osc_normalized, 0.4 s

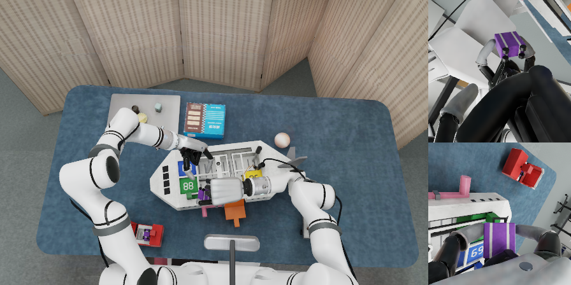R 267 79 216, -6 66 -75, -36 69 63, 37, tips 2 95 126, -7 128 147, -14 80 85, -30 80 74, -46 82 67. L 330 96 292, -83 -39 -41, 56 -69 -47, 53, tips 10 88 132, 27 135 147, 22 86 74, 40 82 70, 57 84 61. Camera -16 50 1337, 40 0 -92, 3 -100 1

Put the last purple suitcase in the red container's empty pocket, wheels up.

[0.001, -0.001, -0.003, -0.002, -0.009, 0.000, 1.00, 0.000, 0.000, 0.000, 0.000, 0.000, 0.000, 0.000, 0.000, 0.000, 0.000, 0.000, 0.000, 0.000, 0.000, 0.000, -0.077, -0.043, -0.299, 0.081, 0.258, -0.037, -0.25, 0.000, 0.000, 0.000, 0.000, 0.000, 0.000, 0.000, 0.000, 0.000, 0.000, 0.000, 0.000, 0.000, 0.000, 0.000]
